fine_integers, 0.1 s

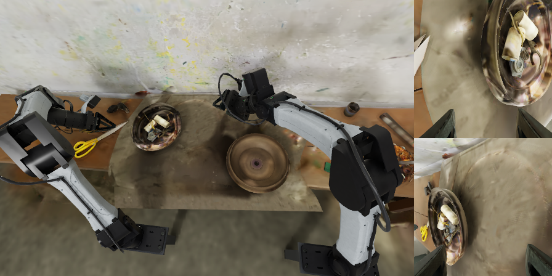R 444 55 134, 34 70 -62, 3 -67 -74, 65. L 363 483 94, 25 -65 -72, -18 -76 63, 50. Camera 8 16 732, 46 12 -88, 11 -99 -8
44355,5498,13393,-22741,1395,-4097,6486,36278,48329,9391,24030,-1062,3862,4969

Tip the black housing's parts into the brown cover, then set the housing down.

43443,9330,12979,-21952,1220,-3527,6382,36784,47314,9950,22747,335,4194,5068
